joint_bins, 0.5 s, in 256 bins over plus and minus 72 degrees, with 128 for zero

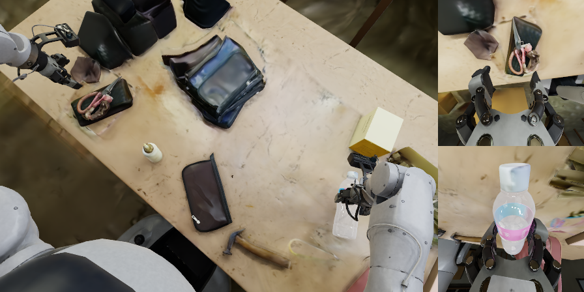R joints -7 -71 2 -36 -11 -7 82, 539 -247 74, -9 -5 -100, 45 -89 0, 68. L joints 21 19 -1 -90 2 -26 -45, 248 634 167, 26 -2 -97, -11 -99 -1, 77. Camera 240 11 891, 20 18 -96, 67 -74 0

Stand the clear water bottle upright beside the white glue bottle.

130 137 129 111 128 135 128 106 128 128 128 128 128 128 128 164
